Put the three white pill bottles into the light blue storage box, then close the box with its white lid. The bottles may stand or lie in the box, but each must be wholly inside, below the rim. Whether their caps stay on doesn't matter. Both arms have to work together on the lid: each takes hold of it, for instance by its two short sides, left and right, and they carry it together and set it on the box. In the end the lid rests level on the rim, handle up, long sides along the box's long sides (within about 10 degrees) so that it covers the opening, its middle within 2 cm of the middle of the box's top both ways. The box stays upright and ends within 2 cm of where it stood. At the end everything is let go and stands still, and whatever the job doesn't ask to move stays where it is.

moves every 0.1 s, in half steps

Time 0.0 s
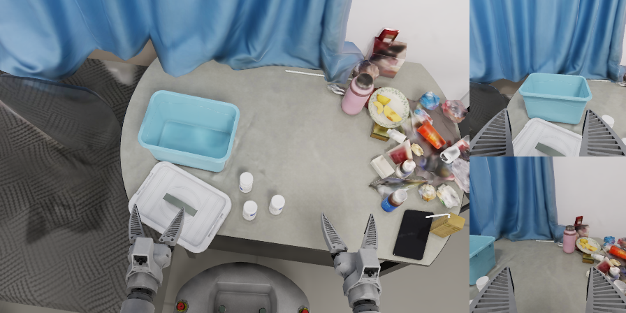C567 R580773326502534594600501497119e556727164 L454775331505537593600500495119e443724168

L518506507498508502500
L537512514496518506500
L561522523493530510494
L577530526491538514494
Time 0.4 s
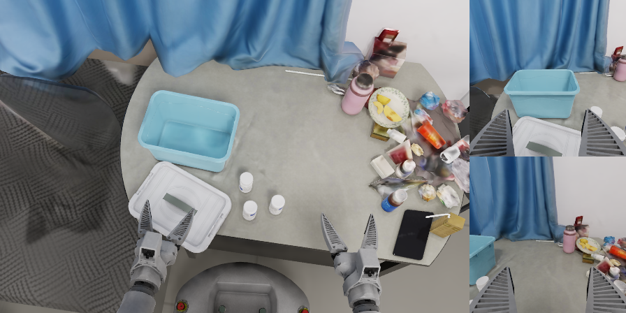C567 R580773326502534594600501497119e556727164 L463780334517542589598504480114e435731174

L585536528489544515492
L590542530487546515495
L588544530487544517492
L586542532487544517494
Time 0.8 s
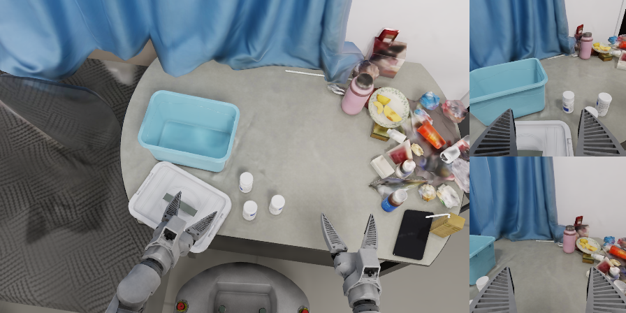C567 R580773326502534594600501497119e556727164 L482789338538553575586510450103e419745196

L582540534487546517492
L576538538489544519495
L574536540489542519492
L570534543489542519494
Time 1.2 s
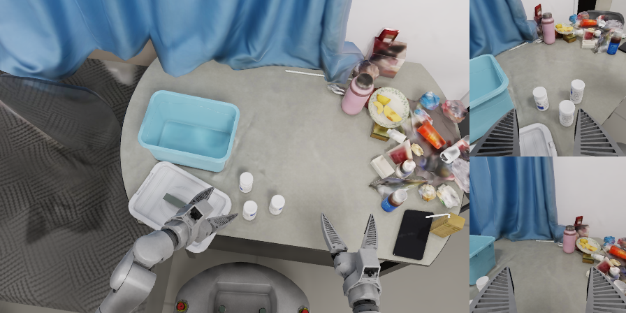C567 R580773326502534594600501497119e556727164 L500799342553565554564510424093e407752231

L571526553491542518492
L573518558495542516495
L577516562495542516492
L583516564495542514495
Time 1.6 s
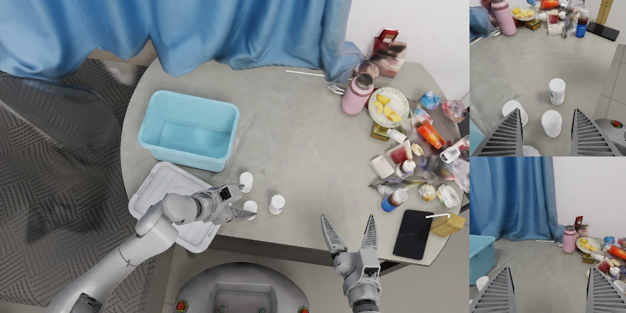C567 R580773326502534594600501497119e556727164 L516808346559575531539508408083e406749264

L579516556495538512493
L572520546495536512500
L551522519493526510500e549460598
L528520507492518506500
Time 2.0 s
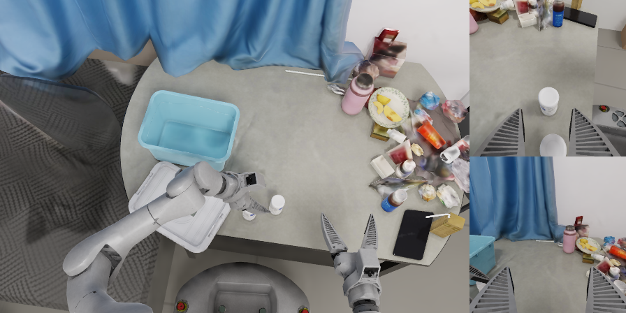C567 R580773326502534594600501497119e556727164 L531817349557582509512502401076e416740292

L512510499494508502500
L506498504
L502496502
hold
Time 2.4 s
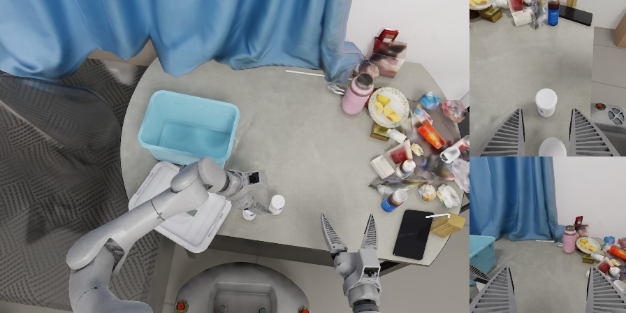C567 R580773326502534594600501497119e556727164 L532817349556582506510500401076e419739295

hold
L508510504
L518524505
L532542506
L541550510
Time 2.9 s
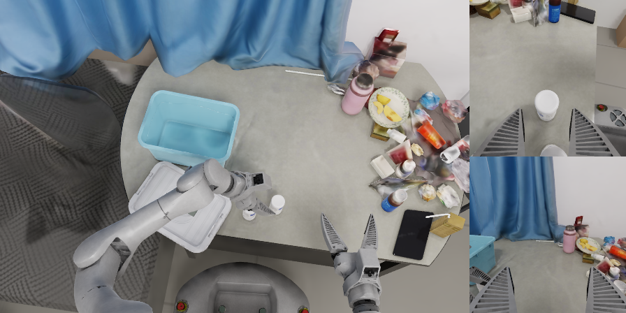C567 R580773326502534594600501497119e556727164 L536824350556583506511500401076e422741296

L538548506
L532542504
L524532503500502500485
L518524503500502500485
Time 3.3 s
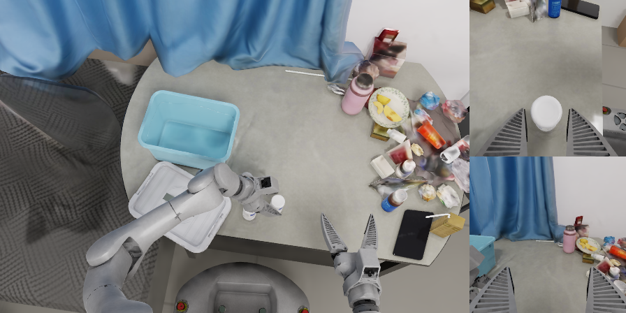C567 R580773326502534594600501497119e556727164 L542831350556583505510499401064e428744297

L510510505502500500466
L504502504502500500472
L502500502502500500484
L502500500502500500486
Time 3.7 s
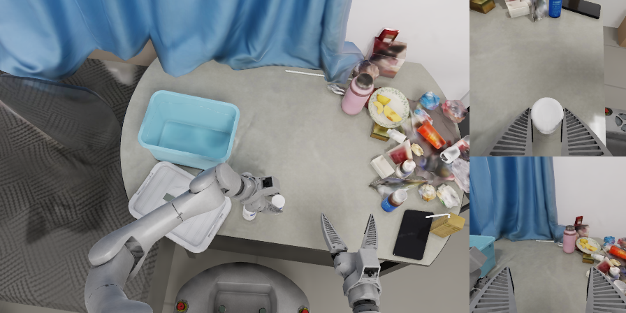C567 R580773326502534594600501497119e556727164 L542832351556582505510499401048e429745297

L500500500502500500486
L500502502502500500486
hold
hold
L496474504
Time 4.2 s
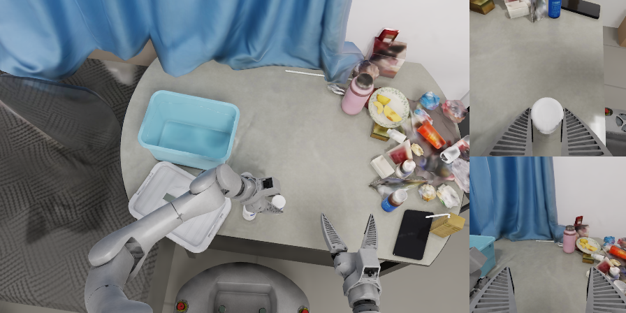C567 R580773326502534594600501497119e556727164 L543832350557582506510500401047e429745297

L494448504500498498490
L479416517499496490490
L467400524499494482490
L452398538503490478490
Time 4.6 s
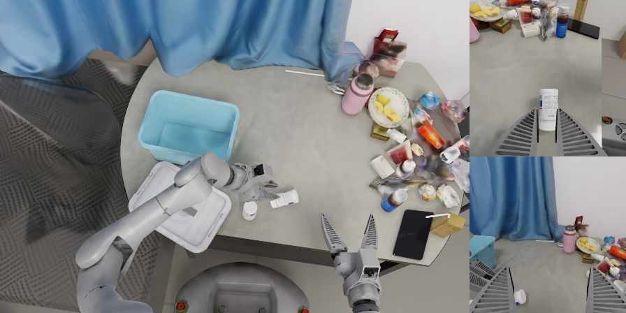C567 R580773326502534594600501497119e556727164 L538813357564577510515500401030e421741295

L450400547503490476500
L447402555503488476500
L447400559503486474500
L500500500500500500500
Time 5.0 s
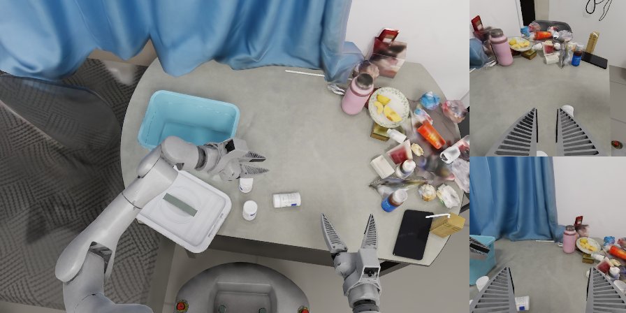C567 R580773326502534594600501497119e556727164 L529795368573566517523500403031e412739289

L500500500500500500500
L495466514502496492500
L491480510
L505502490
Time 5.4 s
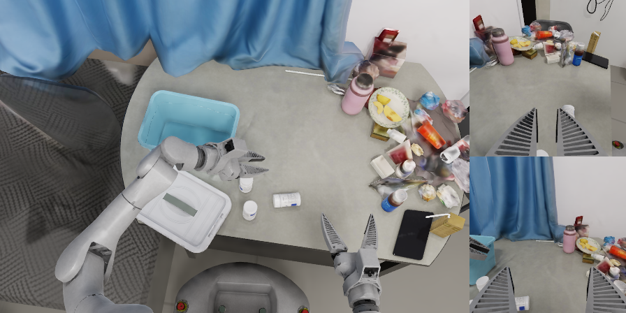C567 R580773326502534594600501497119e556727164 L528793369574565519524500403031e412739289

L504498498
L504498498
L510512496500504506507
L516526495499504512507
L524546493497506518515
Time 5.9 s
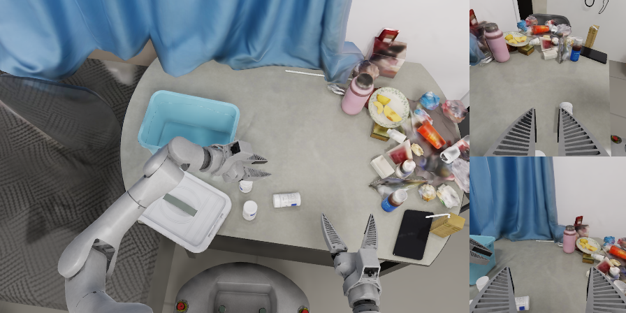C567 R580773326502534594600501497119e556727164 L531798367570569516521501402039e415738292

L533560484497508524513
L543574474497510528520
L547582472496512530515
L543580470495512528517
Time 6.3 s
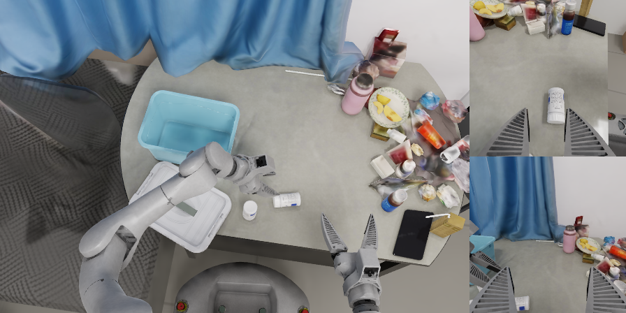C567 R580773326502534594600501497119e556727164 L539816360556583508513501401062e426737302

L536574466495510524511
L525554473495508516510
L517536483497504512506
L506516496498502506500
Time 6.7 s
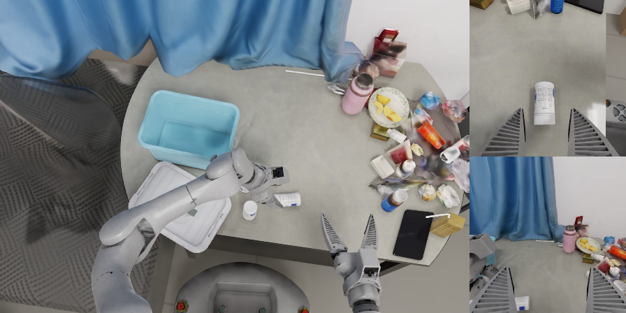C567 R580773326502534594600501497119e556727164 L544826354547588503508499400073e436737307

hold
hold
hold
hold
L510522505502500500500
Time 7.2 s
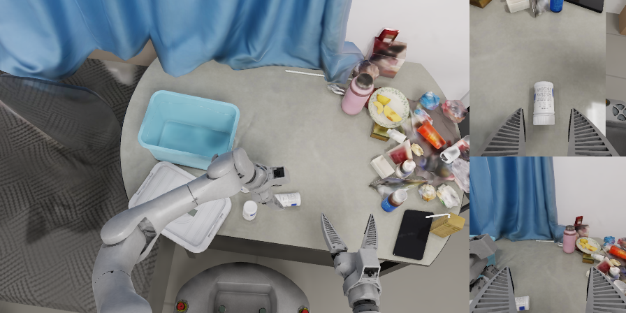C567 R580773326502534594600501497119e556727164 L544826354546589502508499400073e437737308

L522542507
L532564502502500502500
L536572504
L530558500500500500488
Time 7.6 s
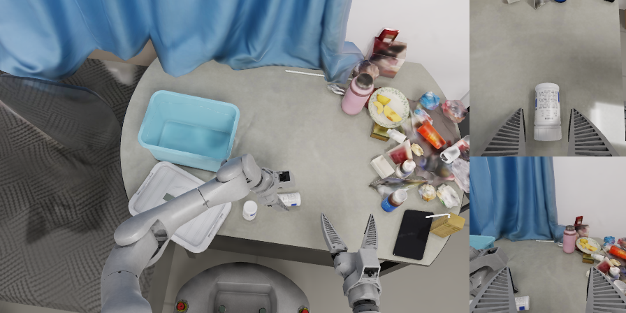C567 R580773326502534594600501497119e556727164 L549839356546589504508500400070e444740307

L518540501500500500488
L508520500500500500465
L504508498500500500472
L502502500500500500488
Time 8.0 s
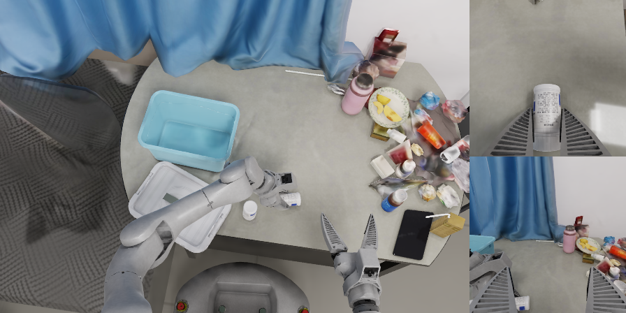C567 R580773326502534594600501497119e556727164 L551842356546589504508500400044e447741307

L500502500500500500489
L500502500500500500490
L500502500500500500490
L492476500
L486450501498498500490
L471416515500494492490
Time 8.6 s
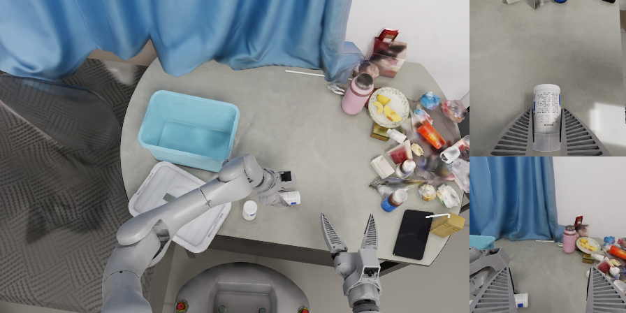C567 R580773326502534594600501497119e556727164 L549835357547588504509500400044e443740307

L459394528501490482490
L442394539503488478490
L436400541503488476490
L436400545505488474490
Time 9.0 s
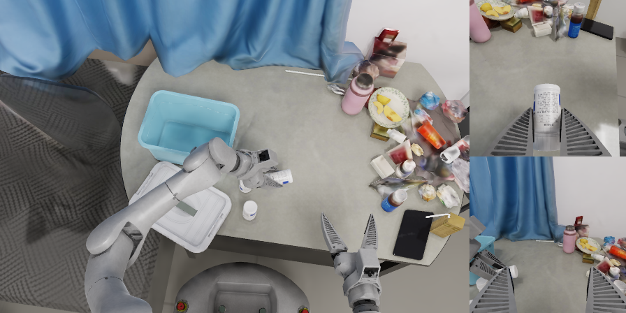C567 R580773326502534594600501497119e556727164 L539812367561579512518501402044e427737302

L438402547505488474490
L427416560503484480490
L418426572501478486490
L410446579500476492490
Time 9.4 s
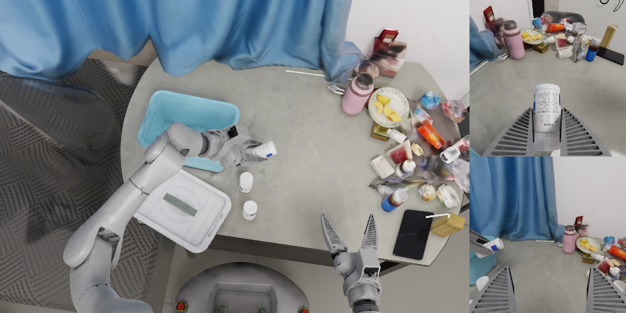C567 R580773326502534594600501497119e556727164 L524794382568569523531501405044e416735296

L402466583498474498490
L394482591496472506490
L393486598495470510490e503474522
L395496601495468512490e516472531
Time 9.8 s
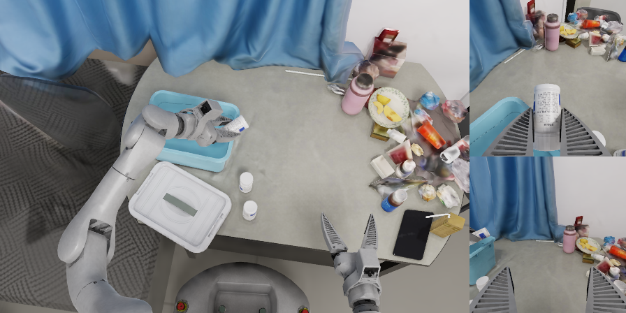C567 R580773326502534594600501497119e556727164 L503791401559573534550501413044e415730298

L411506593493472512490
L435552571489480519490
L459584556487486523490
L485610527485494523490
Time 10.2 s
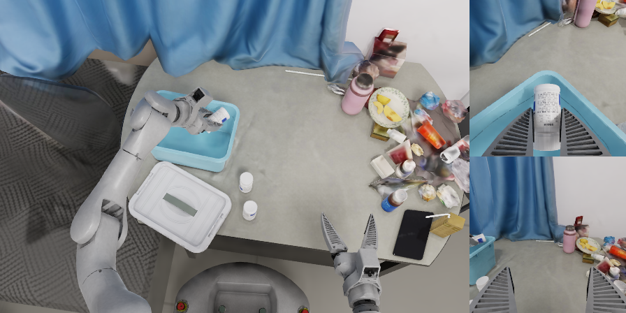C567 R580773326502534594600501497119e556727164 L490803412545582535560501420043e422725307

L498618508485498521490
L506618496489500511490
L508610492494500502490
L506594496
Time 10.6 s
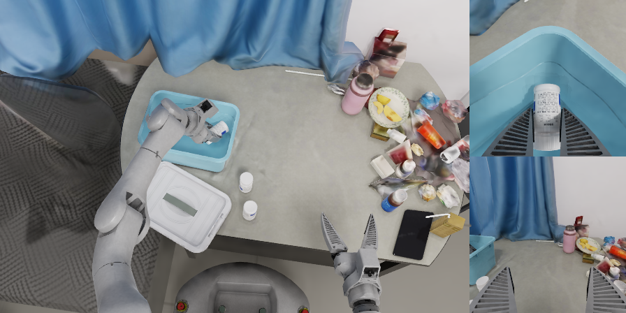C567 R580773326502534594600501497119e556727164 L489830413536589528561501421043e435726313

L504582498
L500554502
L496532502
L496512502
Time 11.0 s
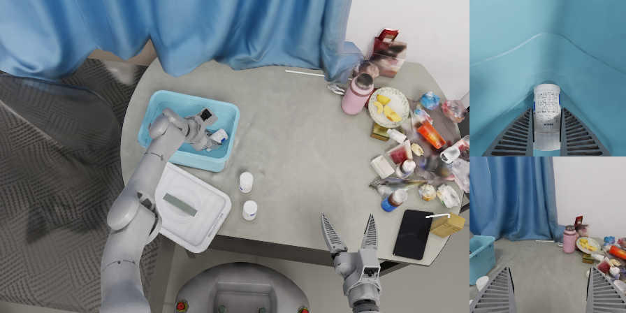C567 R580773326502534594600501497119e556727164 L489841412536589528561500420043e441727314

hold
hold
hold
L496490500500498502518
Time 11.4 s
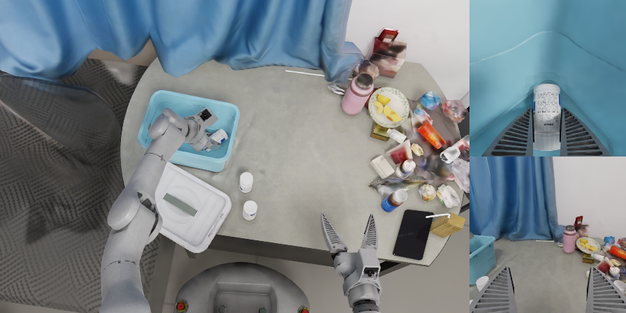C567 R580773326502534594600501497119e556727164 L489840412536589528561500420046e440727314

L488480499500498502518
L484452501500498502512
L486428505
L488394505500504500500
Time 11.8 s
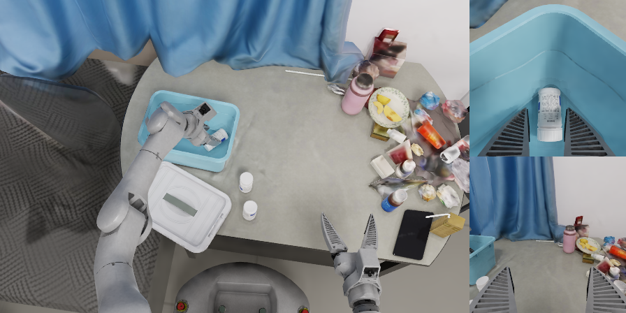C567 R580773326502534594600501497119e556727164 L487829413535589528560501420059e434725313

L486368503502508500500
L486360497502510500500
L488364491500512498500
L496378464498514498500
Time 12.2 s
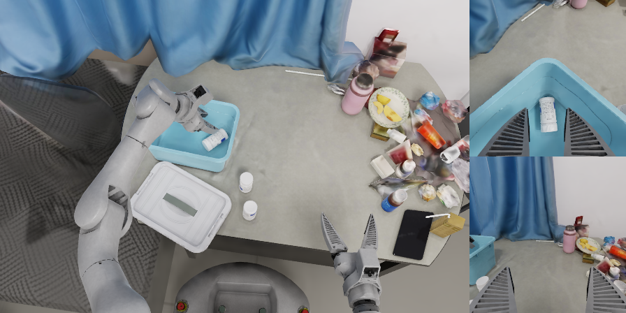C567 R580773326502534594600501497119e556727164 L486803410539589525553501415059e425717312

L503392438496518498500
L521438399496520498508
L534470378498520498508
L543508362496520498508e444508453
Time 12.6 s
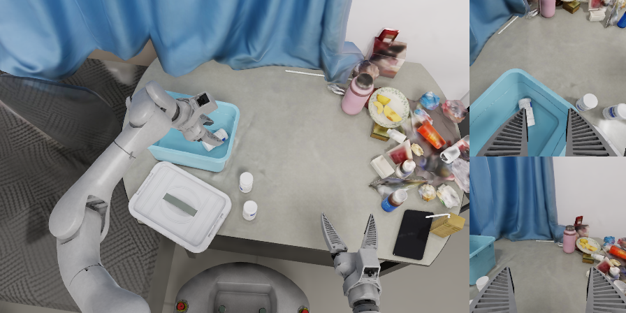C567 R580773326502534594600501497119e556727164 L493791390543588518540499408066e414714306

L545524362496520498506e452508456
L540536374500522500508
L548546375500524498506
L546562382500522498500
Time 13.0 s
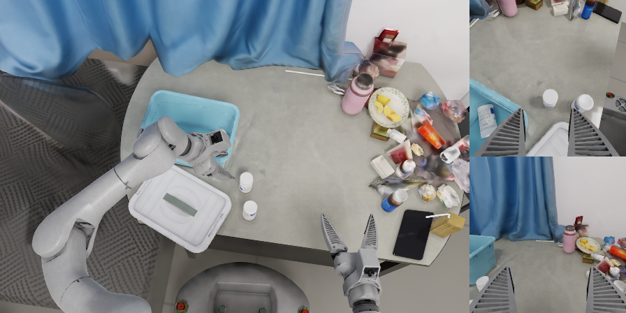C567 R580773326502534594600501497119e556727164 L502798366546588512525500403073e407719297

L543570394502520500500
L537576404500518500500
L532578414500518498500
L521562439500512498500
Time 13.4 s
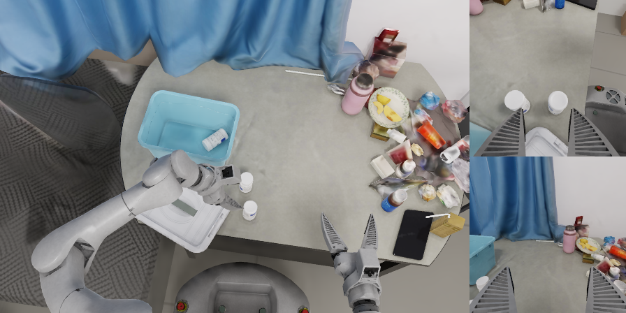C567 R580773326502534594600501497119e556727164 L509810350548587508514501401073e405726292

L514544455498508500500
L507522478
L504506492
hold
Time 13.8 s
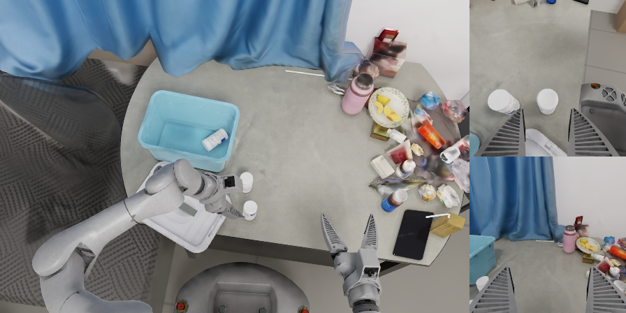C567 R580773326502534594600501497119e556727164 L510816345548587505510500401073e406728290

hold
L510512499
L518526501
L528546501500500498500
L534558502
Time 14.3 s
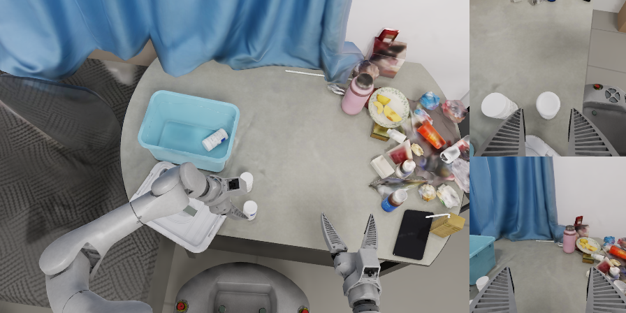C567 R580773326502534594600501497119e556727164 L514823345549587506510501401073e408732291

L532556498
L530546500
L522534501500500498488
L516526499500500498488
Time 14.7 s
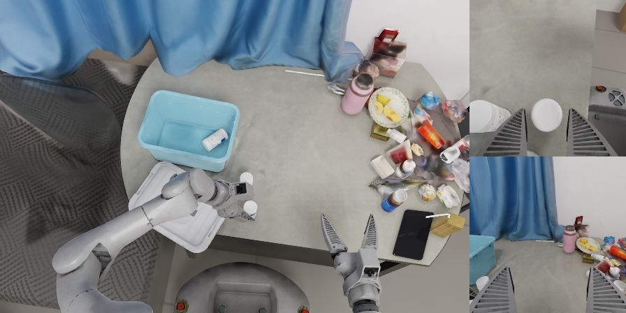C567 R580773326502534594600501497119e556727164 L520831345549587506510501400064e413736292

L506516500498500500465
L502506500498500500472
L500500500500500500482
L500500500500500500483
